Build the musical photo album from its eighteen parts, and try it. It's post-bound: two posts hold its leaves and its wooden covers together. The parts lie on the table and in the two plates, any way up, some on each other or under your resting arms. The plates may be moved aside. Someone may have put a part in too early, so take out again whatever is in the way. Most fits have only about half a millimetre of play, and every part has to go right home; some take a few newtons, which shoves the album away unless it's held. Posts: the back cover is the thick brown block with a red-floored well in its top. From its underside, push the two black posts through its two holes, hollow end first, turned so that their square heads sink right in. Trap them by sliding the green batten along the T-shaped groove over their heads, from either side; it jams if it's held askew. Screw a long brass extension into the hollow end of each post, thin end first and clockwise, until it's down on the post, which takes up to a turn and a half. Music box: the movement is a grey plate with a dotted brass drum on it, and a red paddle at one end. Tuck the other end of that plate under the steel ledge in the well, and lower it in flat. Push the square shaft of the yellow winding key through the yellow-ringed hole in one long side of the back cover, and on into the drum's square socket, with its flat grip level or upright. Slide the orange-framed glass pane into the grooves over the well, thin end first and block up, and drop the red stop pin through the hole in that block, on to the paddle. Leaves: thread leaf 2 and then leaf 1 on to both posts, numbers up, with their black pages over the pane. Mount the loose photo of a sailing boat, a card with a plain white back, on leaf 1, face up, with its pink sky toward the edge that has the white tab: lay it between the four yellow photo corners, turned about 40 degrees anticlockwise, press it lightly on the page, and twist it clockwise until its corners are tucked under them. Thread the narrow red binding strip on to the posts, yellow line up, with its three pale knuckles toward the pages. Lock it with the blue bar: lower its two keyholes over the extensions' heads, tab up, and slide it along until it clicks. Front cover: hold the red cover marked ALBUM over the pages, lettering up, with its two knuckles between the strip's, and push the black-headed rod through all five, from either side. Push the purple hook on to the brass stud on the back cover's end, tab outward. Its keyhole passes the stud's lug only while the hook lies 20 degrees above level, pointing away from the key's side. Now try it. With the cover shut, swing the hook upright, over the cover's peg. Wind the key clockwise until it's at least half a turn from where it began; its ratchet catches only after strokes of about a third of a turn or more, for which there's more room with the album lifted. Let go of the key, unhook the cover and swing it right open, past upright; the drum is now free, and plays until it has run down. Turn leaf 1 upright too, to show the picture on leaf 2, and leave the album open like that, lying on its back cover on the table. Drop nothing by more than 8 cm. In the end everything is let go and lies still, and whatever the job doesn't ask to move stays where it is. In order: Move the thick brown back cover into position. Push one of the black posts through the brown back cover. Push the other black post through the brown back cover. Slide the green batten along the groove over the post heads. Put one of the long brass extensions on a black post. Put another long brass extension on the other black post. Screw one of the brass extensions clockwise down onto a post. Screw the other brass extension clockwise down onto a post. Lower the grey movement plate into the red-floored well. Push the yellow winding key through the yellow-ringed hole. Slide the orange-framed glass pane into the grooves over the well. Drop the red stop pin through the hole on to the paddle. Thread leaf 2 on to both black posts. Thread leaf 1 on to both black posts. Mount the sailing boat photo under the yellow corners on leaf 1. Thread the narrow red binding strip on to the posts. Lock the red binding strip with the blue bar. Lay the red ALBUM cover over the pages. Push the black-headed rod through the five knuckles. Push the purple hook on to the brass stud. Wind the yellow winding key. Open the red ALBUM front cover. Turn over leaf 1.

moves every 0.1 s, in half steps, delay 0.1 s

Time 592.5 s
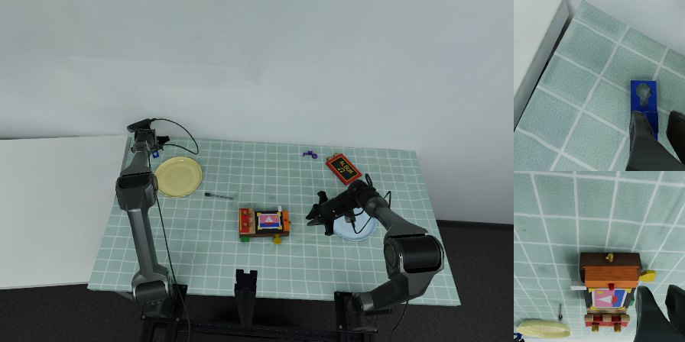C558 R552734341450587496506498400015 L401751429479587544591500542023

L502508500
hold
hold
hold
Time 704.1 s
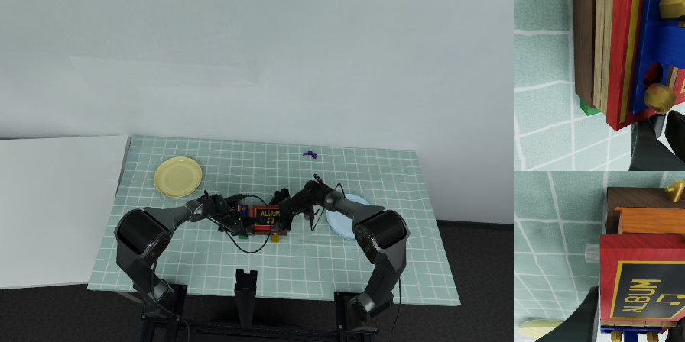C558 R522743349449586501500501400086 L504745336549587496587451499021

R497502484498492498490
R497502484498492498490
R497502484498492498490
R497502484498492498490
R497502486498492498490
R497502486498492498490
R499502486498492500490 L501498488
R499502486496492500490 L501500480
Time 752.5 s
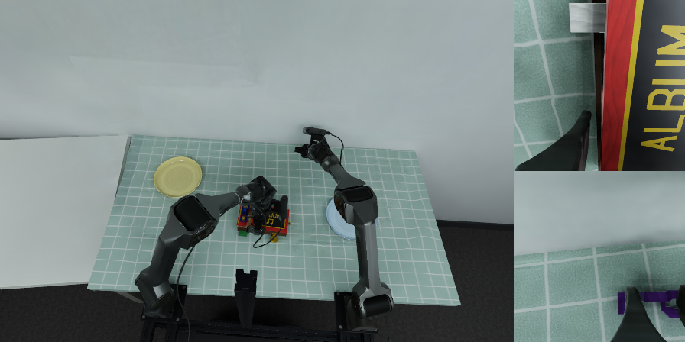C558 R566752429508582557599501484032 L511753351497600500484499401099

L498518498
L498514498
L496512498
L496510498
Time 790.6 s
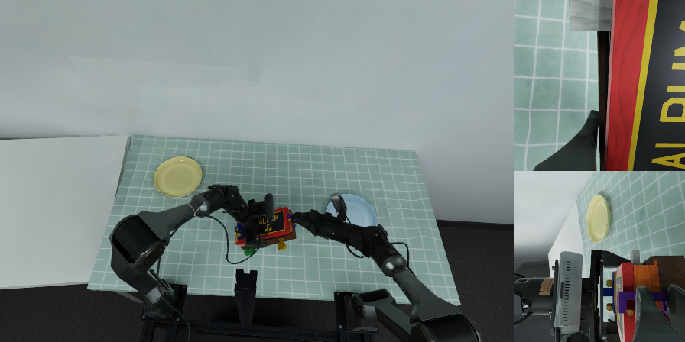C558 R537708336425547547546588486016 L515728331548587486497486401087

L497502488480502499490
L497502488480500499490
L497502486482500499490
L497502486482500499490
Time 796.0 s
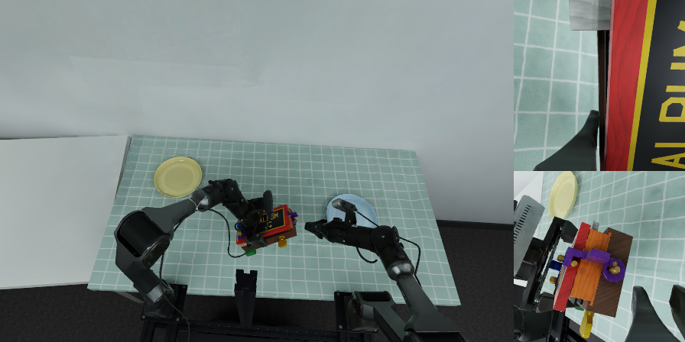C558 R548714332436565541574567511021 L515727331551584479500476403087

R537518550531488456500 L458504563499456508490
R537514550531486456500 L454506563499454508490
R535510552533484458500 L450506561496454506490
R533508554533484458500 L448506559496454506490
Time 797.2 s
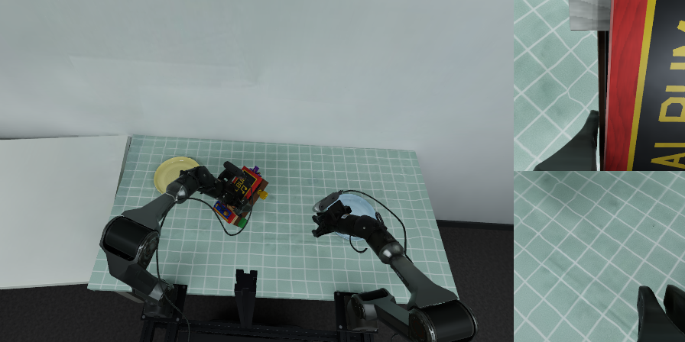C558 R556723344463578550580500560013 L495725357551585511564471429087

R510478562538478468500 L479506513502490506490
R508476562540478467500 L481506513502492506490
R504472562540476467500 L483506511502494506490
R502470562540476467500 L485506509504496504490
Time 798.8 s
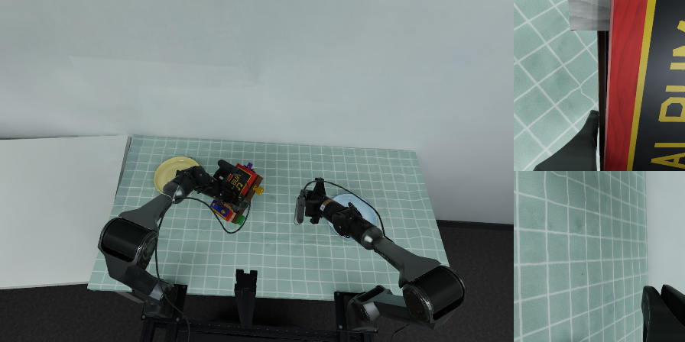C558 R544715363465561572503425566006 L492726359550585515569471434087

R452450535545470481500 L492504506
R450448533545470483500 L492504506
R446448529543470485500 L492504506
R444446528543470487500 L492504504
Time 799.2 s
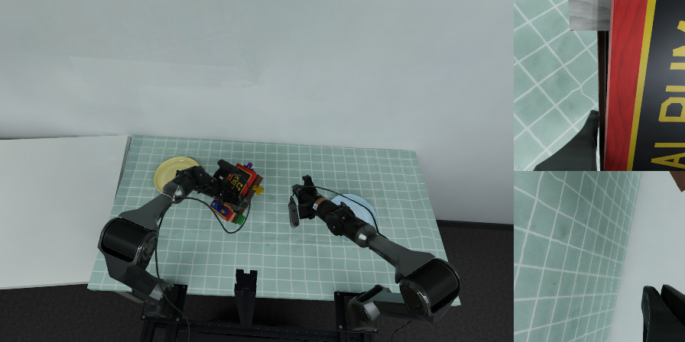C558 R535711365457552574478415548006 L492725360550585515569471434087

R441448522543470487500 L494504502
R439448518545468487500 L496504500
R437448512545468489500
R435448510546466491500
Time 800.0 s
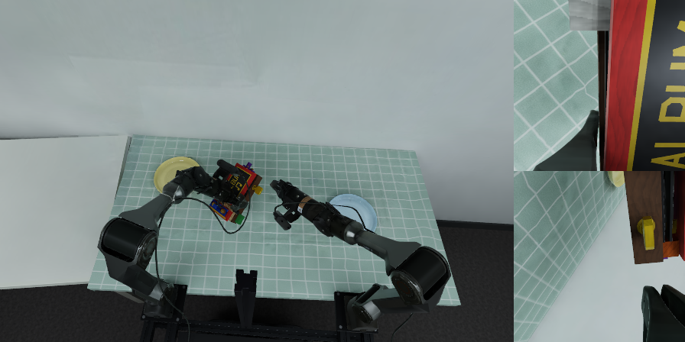C558 R518706363440538570452413506006 L492726360549586516570473434087

R464460504526484504494
R468462506522486505500
R476464507518490507500
R478464507516492507500
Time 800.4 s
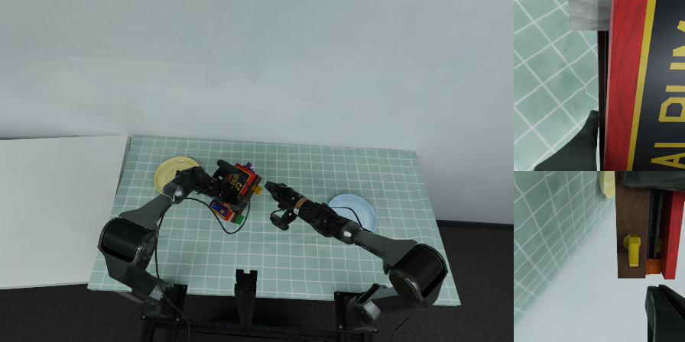C558 R514704362435535567448414494000 L491726360549586516570473434087

R478464507516492507500
R480466507516494507500
R483466509515494509500
R483466509515494509500
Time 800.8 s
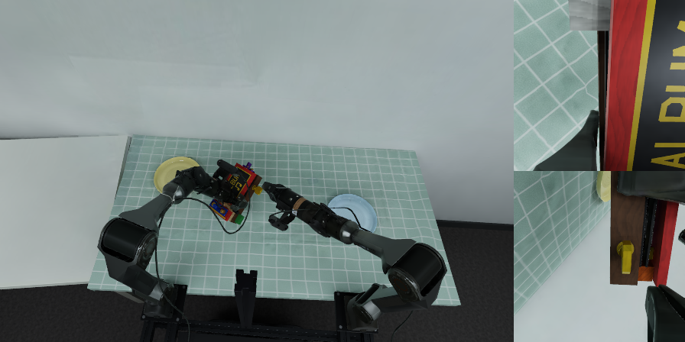C558 R512704361433534566447416489000 L491726360549586516570473434087

R485466511513496511500
R485466511511496511500
R487468511511498511500
R489468511511498511500
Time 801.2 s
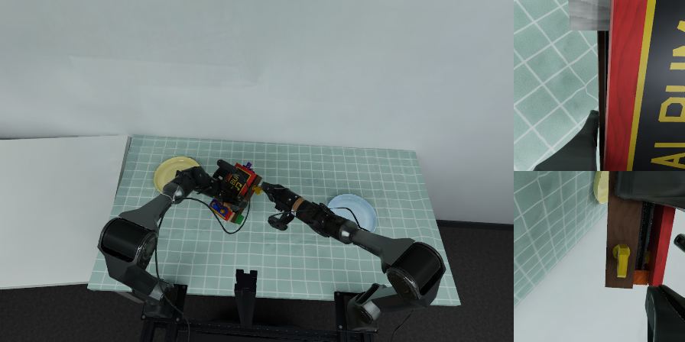C558 R511703361431533565447417486000 L491726360549586516570473434087

R491468511509498511500
R493468512509500511500
R493470512507500512500
R493470512507500512500
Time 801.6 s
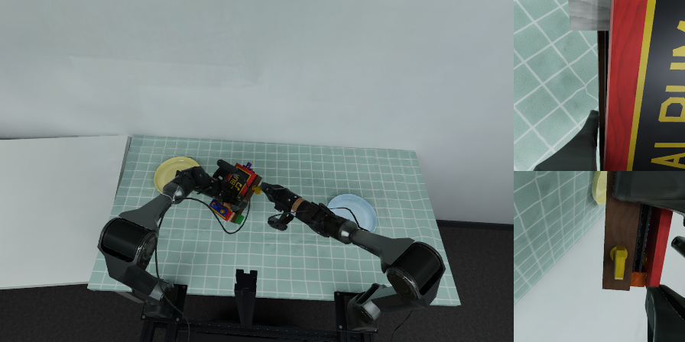C558 R510703360431532565447417484000 L491726360549586516570473434087

R493470512507500512500
R493470512507502512500
R495470512507502512500
R495470512507500512500
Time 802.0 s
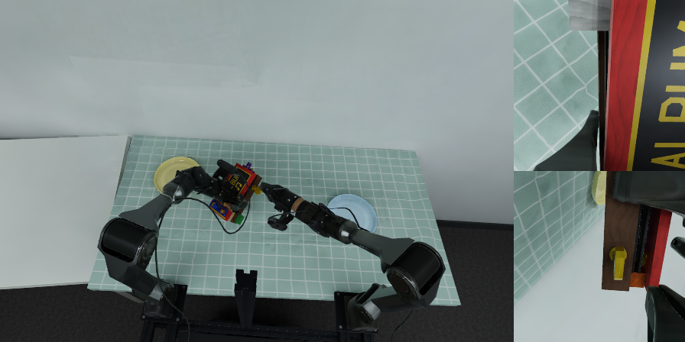C558 R510703360431532564447417484000 L491726360549586516570473434087

R495470514507502512500
R495470514507502512500
R495470514507502512500
R495470514507502512500
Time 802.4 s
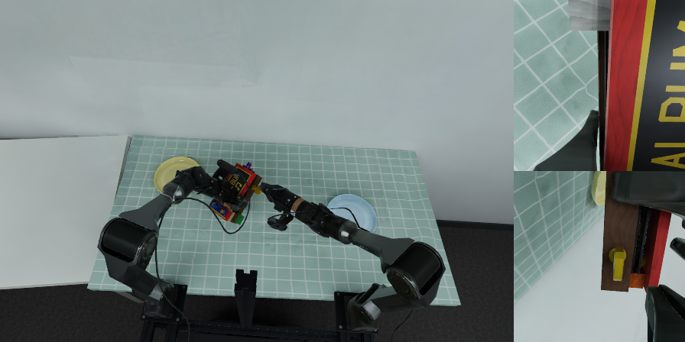C558 R510703360430532564447417484000 L491726360549586516570473434087

R495470514507502512500
R497470516507502512500
R497470516507502512500
R497470516505502514500
R497470516505502514500
R497470514505502514500
R497470516507502512500
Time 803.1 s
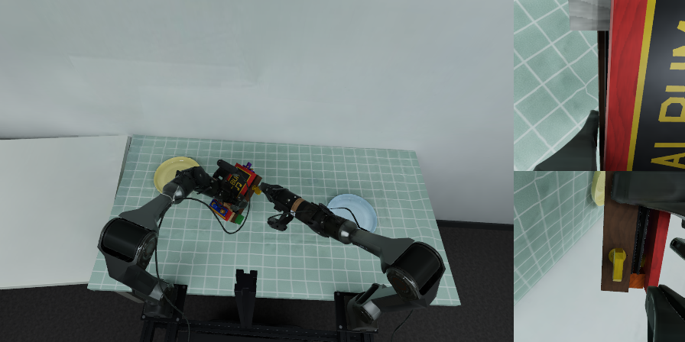C558 R510703360430532564447417484000 L491726360549586516570473434087

R497470516507502512500
R497470516507502512500
R497470516507502512500
R497470516507502512500
R497470516507502512500
R497474512507502510500
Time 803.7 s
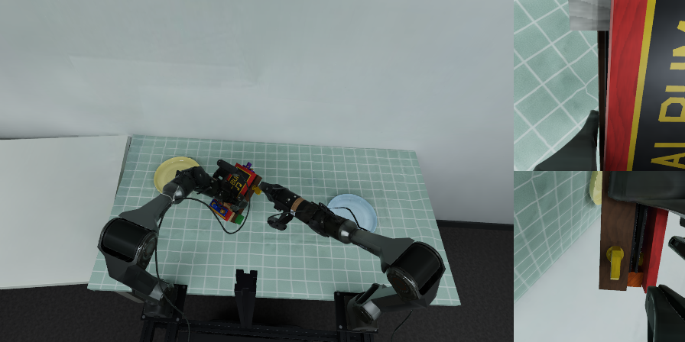C558 R509702361430531565448416484000 L491726360549586516570473434087

R499484508504502508500
R500492504
R500496504
hold
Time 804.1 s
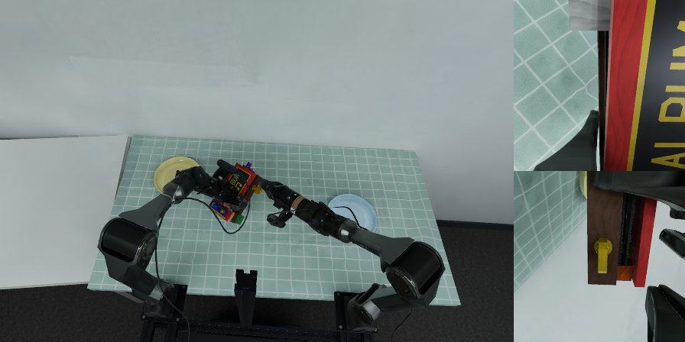C558 R509700362429527565451415482000 L491726360549586516570473434087

hold
hold
hold
R491504509498500500500
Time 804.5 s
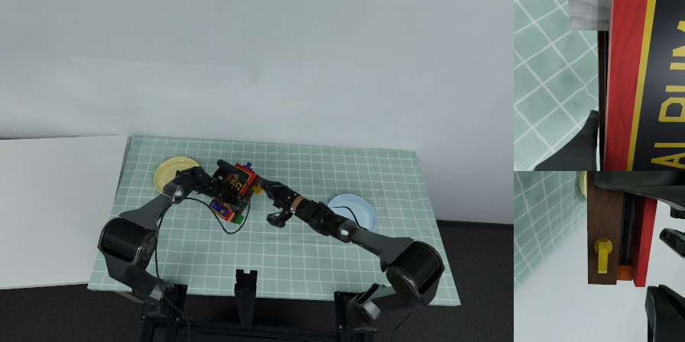C558 R509700362429527566451415482000 L491726360549586516570473434087

R483508515496498500500
R483508513
R485510511
R485510509496496498500
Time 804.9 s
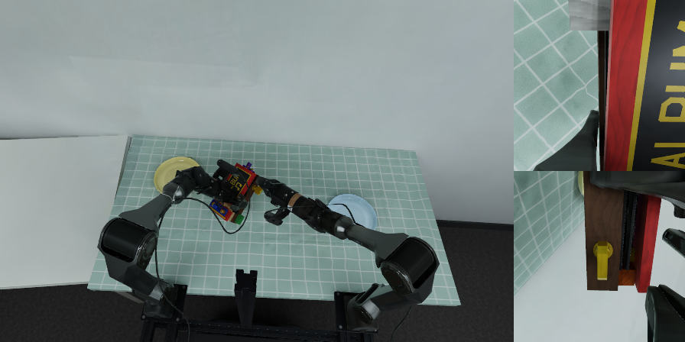C558 R507701364429527565452414483000 L491726360549586516570473434087

R486506507
R488504505
R492506504
R492508506
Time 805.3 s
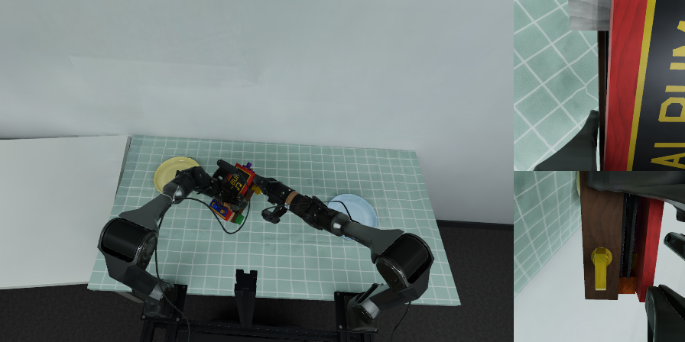C558 R505701365428527564452414483000 L491726360549586516570473434087

R492506504
R490506505
R490504503
R492506502
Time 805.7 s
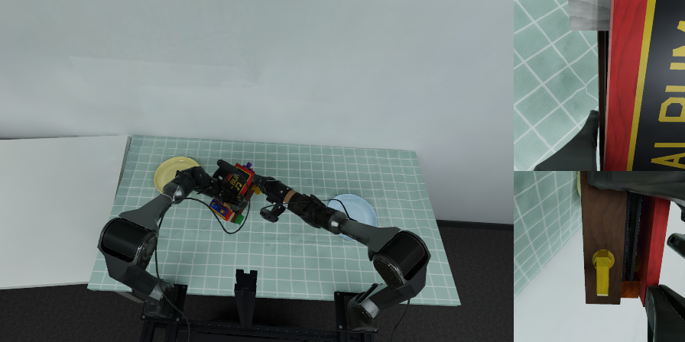C558 R503702367428528564452414483000 L491726360549586516570473434087

R494504502
R496504500
R496504498
R498504496
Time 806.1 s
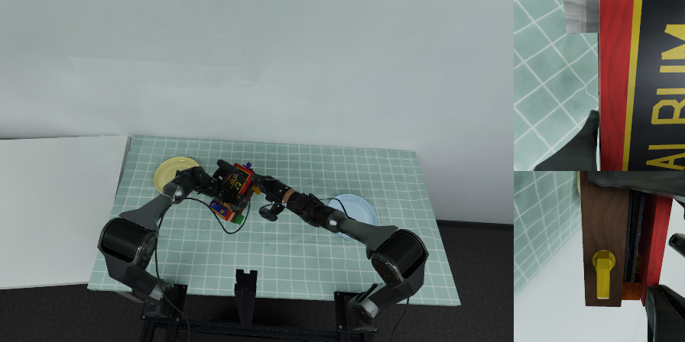C558 R503702367428528564452414483000 L491726360549586516570473434087

R498504496
R498504496
R498504496
R498504496
R498504498
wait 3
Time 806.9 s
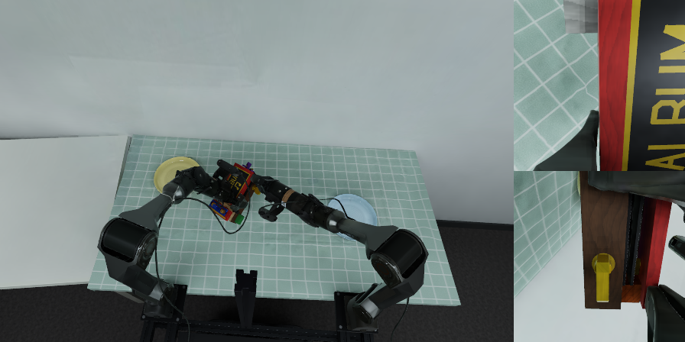C558 R503702367428528564451414483000 L491726360549586516570473434087

R517502485500500500514
R534502470498500500509
R546510459498500500512
R542508459500498502506
R534508468
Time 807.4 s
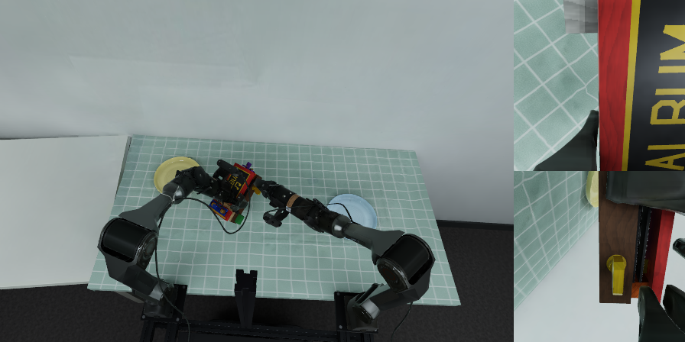C558 R508705362429531563450414486015 L491726360549586516570473434087

R523510477504498504506
R515510483504500504506
R509510487
R507506492
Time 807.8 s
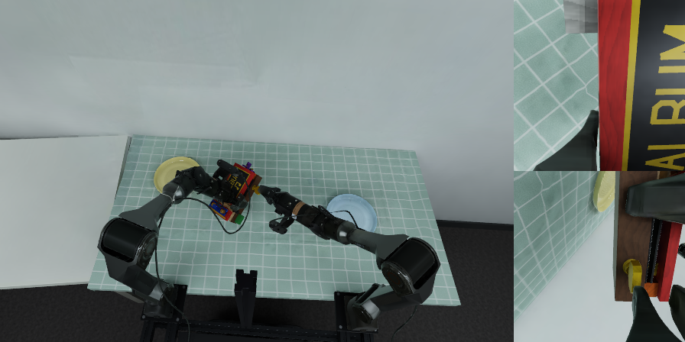C558 R510708359428530563450415485021 L491726360549586516570473434087

R505506492
R505512492
R505512492
R503512492
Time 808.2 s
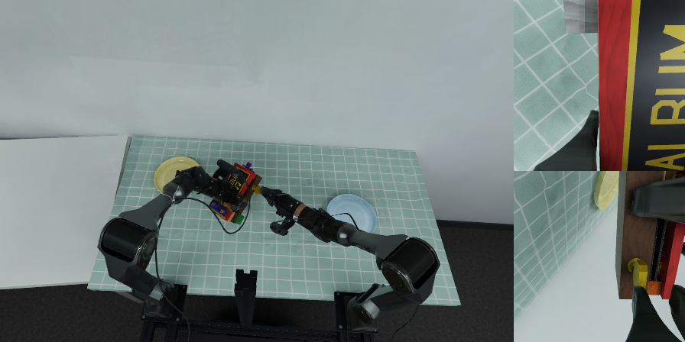C558 R511709358429529564451414484021 L491726360549586516570473434087

R503510492
R502508494500498502505
R502508494500498502505
R502506494
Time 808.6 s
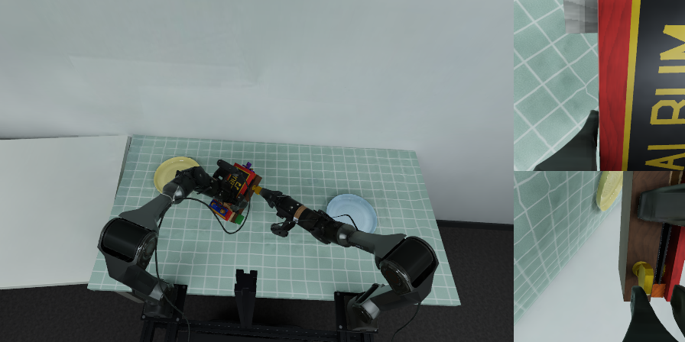C558 R512710358429529564451414484026 L491726360549586516570473434087

R502504494
R502502494
R502502496
R502502496
R502502494
R502502494
R502502494
R502502496
R502502496
R502502496
R502502494
R502502494
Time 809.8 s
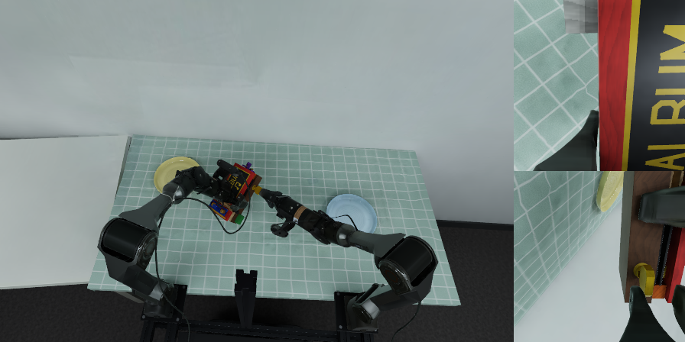C558 R512710358428529564451414484026 L491726360549586516570473434087

R502502496
hold
hold
hold
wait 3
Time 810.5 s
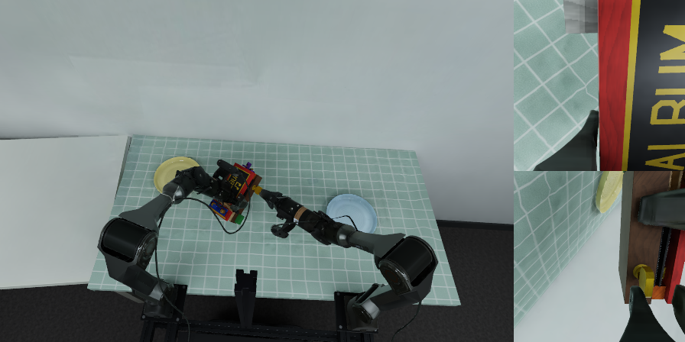C558 R512711357428529563452414484026 L491726360549586516570473434087

hold
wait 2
R492502506500500502500
R489504513498500504500
R489502513
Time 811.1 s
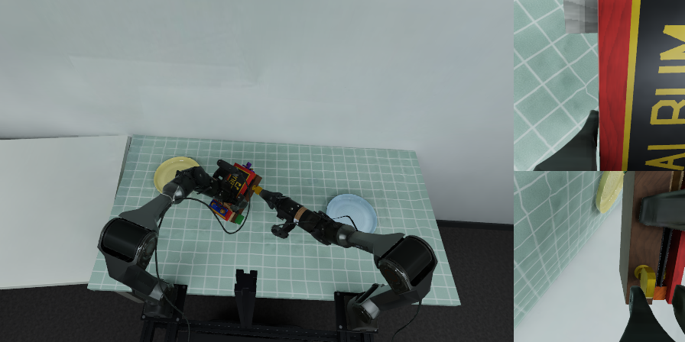C558 R511712357428529563452414484026 L491726360549586516570473434087

R485496515
R483494517502500504500
R485494515
R485494513
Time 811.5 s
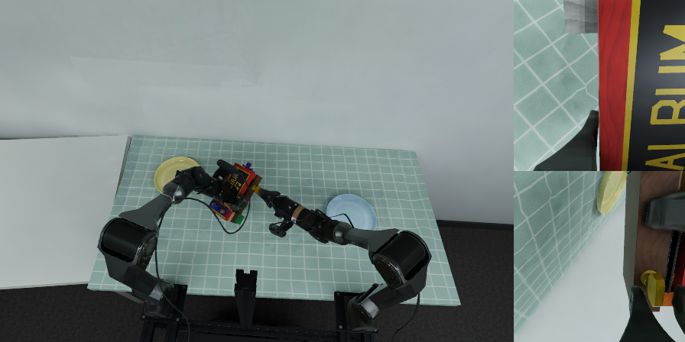C558 R510713359428529563453413485026 L491726360549586516570473434087

R485494511
R485494511
R487492511
R489492509
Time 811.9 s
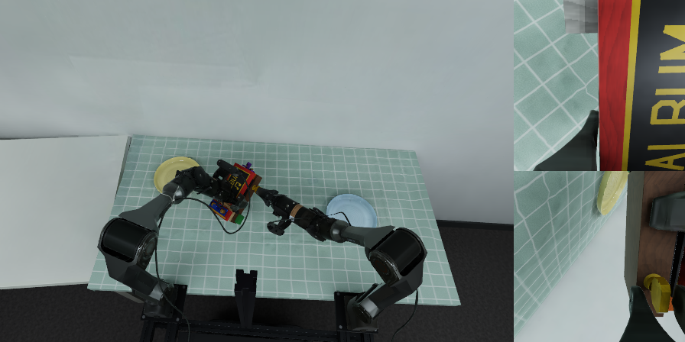C558 R509714360427529563453413485026 L491726360549586516570473434087

R490492507
R490492505
R492492504
R492490504
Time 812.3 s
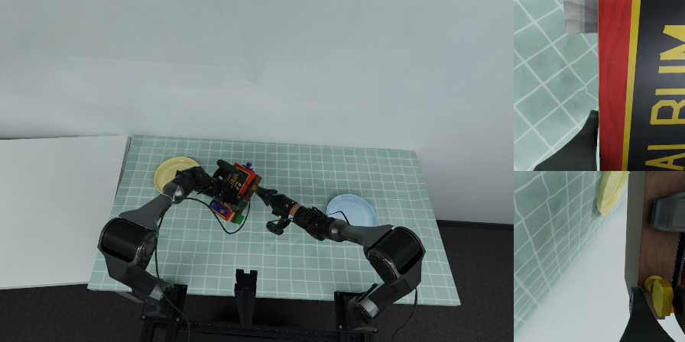C558 R508714361427529563453413485026 L491726360549586516570473434087

R492490504
R494490504
R494490504
R494492504
R494492504
R494492504
R494492504
R494490504
R494492504
R494492504
R494490504
R494490504
R494490504
R494490504
R494490504
R494494502
R496496502
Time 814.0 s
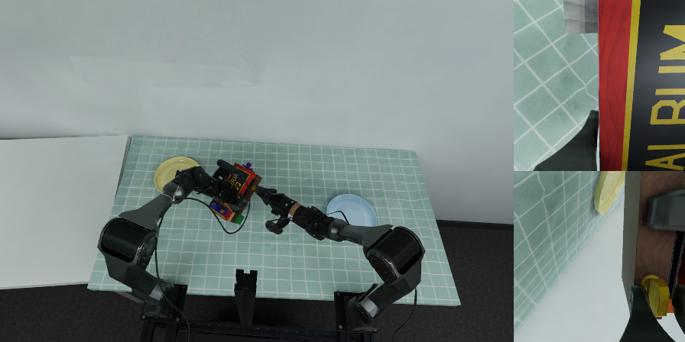C558 R508713361427528563454413485026 L491726360549586516570473434087

hold
hold
hold
hold
R502502500
R502504500
hold
R502504500
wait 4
R502500500500500502495
R500500500500500502495
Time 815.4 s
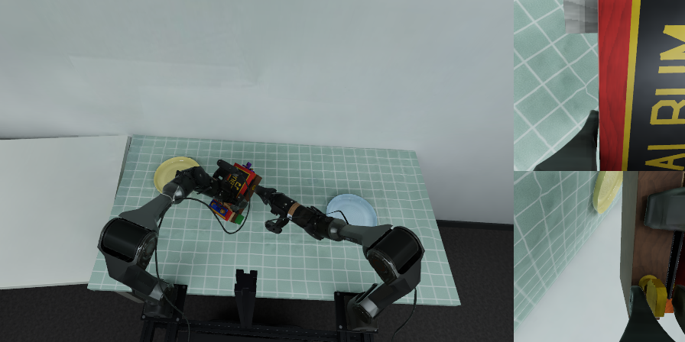C558 R507712361427527563454413484025 L491726360549586516570473434087

R500500498500500500492
R502502498500500500492
R502502498500500500492
R502502500498500500493
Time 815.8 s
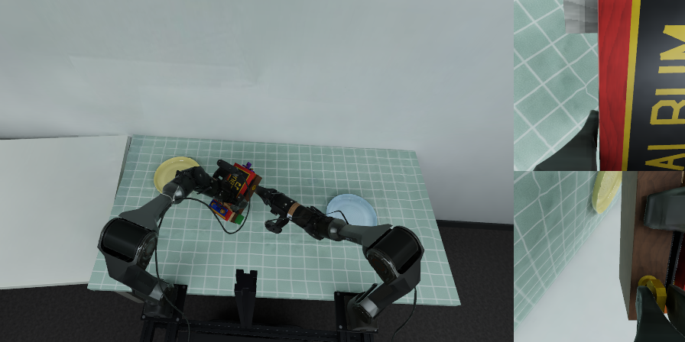C558 R507712361427527563454413484014 L491726360549586516570473434087

R502502498498500500495
R502502498498500500495
R502500498500500500495
R500500498500500500495
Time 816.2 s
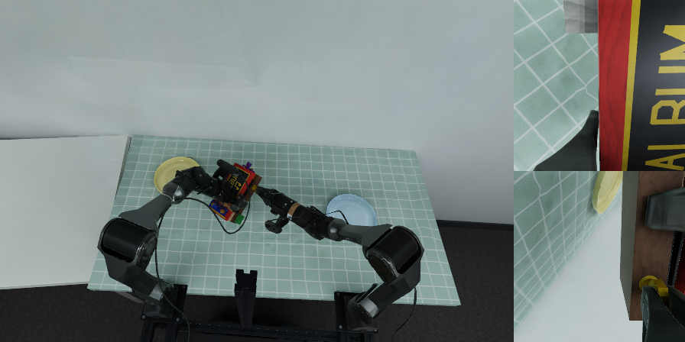C558 R507712362427527563454413484007 L491726360549586516570473434087

R500500498500500500495
R502500498500500500506
hold
hold
hold
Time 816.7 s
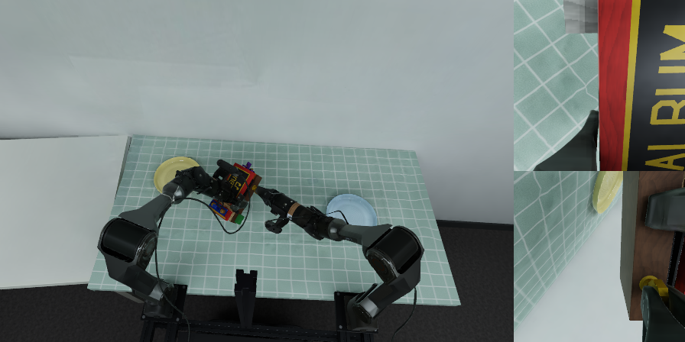C558 R507712362427527563454413484007 L491726360549586516570473434087

R502500498468510528500
R500500498435522556500
R500500498411530576500
R502500500403532582500
R502500500401534584500
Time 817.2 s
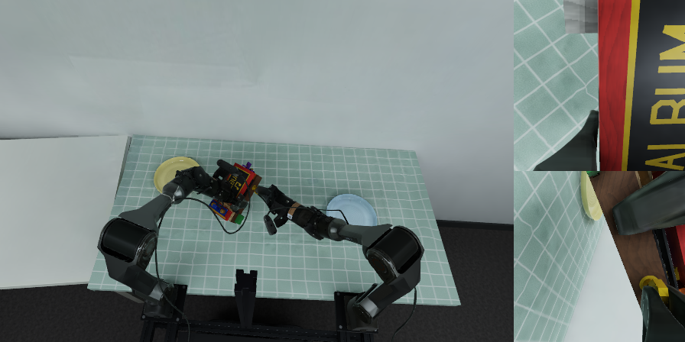C558 R507712362427527563482404520007 L491726360549586516570473434087

R500500500401534584500
R500500500401534584500
R500500500401534584500
R500502500401534584500
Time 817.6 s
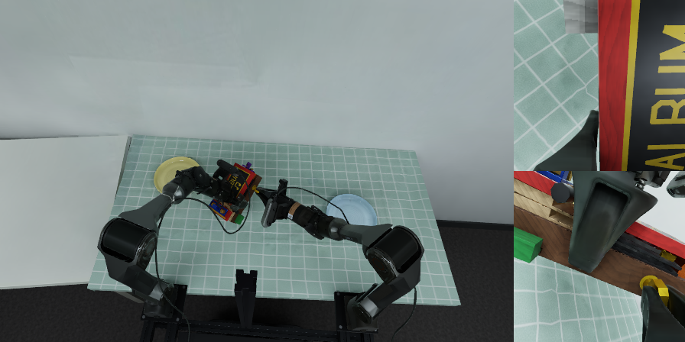C558 R508712362428528564532432566007 L491726360549586516570473434087

R500502500401534584500
R500502500401534586500
R502502500401534586500
R502502498401534586500
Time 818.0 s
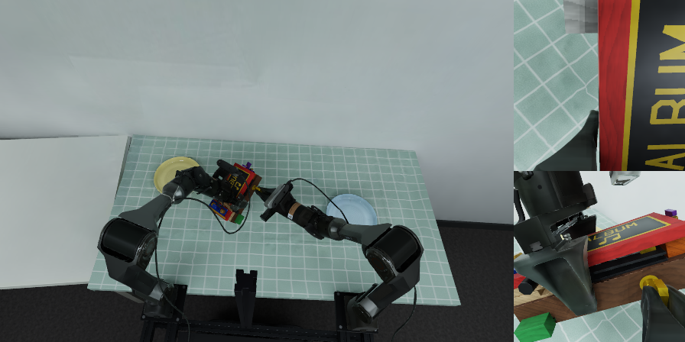C558 R508713363428528564566497575007 L491726360549586516570473434087

R500500498401532584500
R500500498401532584500
R500502498401532584500
R500500498401534584500
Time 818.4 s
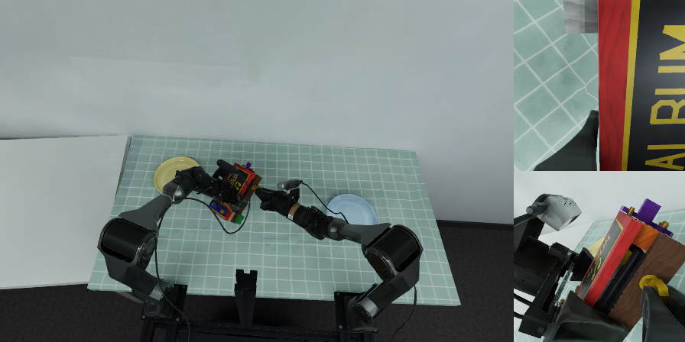C558 R509714363428529563563565543007 L491726360549586516570473434087

R500500498403534584500
R500500498403534584500
R502502500401534584500
R502500500420528569500
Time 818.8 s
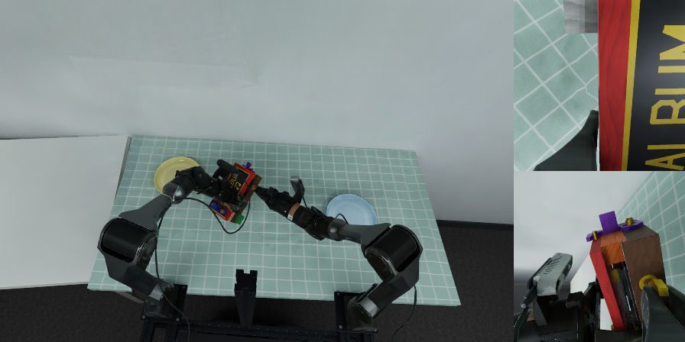C558 R508714362427529562527595487007 L491726360549586516570473434087

R500500500439520552500
R500500498468512528500
R500500498485506515500
R502500500496502504500
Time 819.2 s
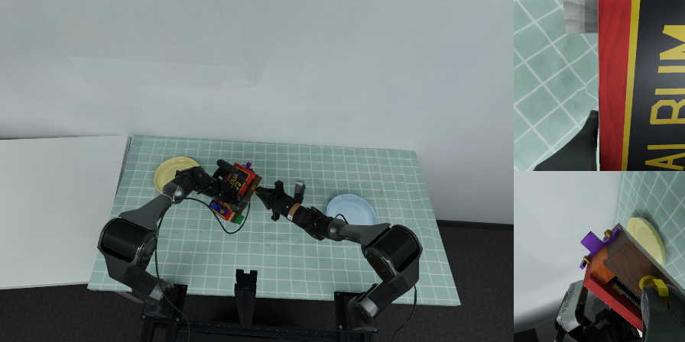C558 R508714362427529562498590456007 L491726360549586516570473434087

hold
hold
R500500498500500500533
R500500498500500500533
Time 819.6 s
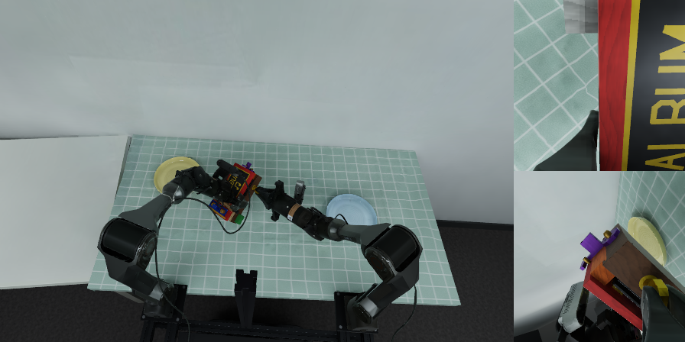C558 R508714362427528562497589455013 L491726360549586516570473434087

R500500498500500500521
hold
hold
hold
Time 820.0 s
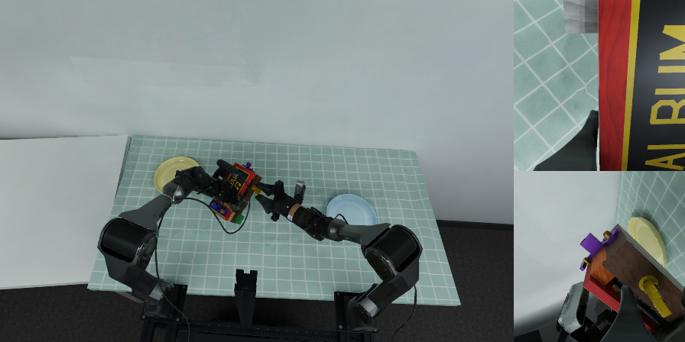C558 R508714362427529562496589455039 L491726360549586516570473434087

hold
hold
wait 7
R500500500532488472500
R500500500565476444500
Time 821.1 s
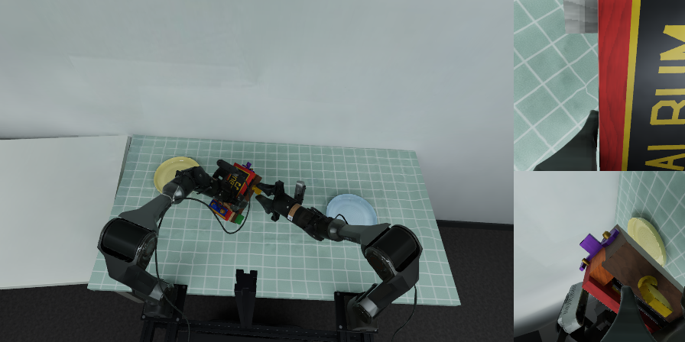C558 R508714362427529562498590456039 L491726360549586516570473434087

R500500500589468422500
R500500500599464416500
R500500500603464411500
R500500500603464411500
